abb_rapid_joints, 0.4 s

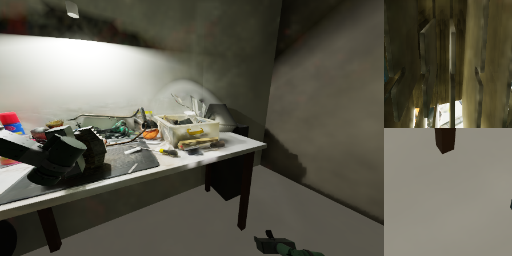R joints 108 -78 -86 -81 14 53 -5, 685 -409 -473, 74 -2 -67, -2 -100 1, 86. L joints -69 66 61 -133 135 -86 -50, 616 461 126, 86 51 -3, -5 13 99, 77. Torso joints 272. Base. Camera 118 -1 301, 97 0 -23, 0 -100 0
T_ROB_R: MoveAbsJ [108.4,-78.2,-86.5,-81.3,13.6,53.0,-5.2], vmax, fine, tool0;
T_ROB_R: g_MoveTo 85.8;
T_ROB_L: MoveAbsJ [-69.2,65.9,60.6,-132.8,134.8,-85.6,-49.8], vmax, fine, tool0;
T_ROB_L: g_MoveTo 76.5;
Set_torso [272.1];
Set_base [0.0,0.0,0.0];

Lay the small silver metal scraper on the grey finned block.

T_ROB_L: MoveAbsJ [-69.9,67.3,58.1,-135.0,131.7,-87.8,-50.8], vmax, fine, tool0;
T_ROB_L: g_MoveTo 72.8;
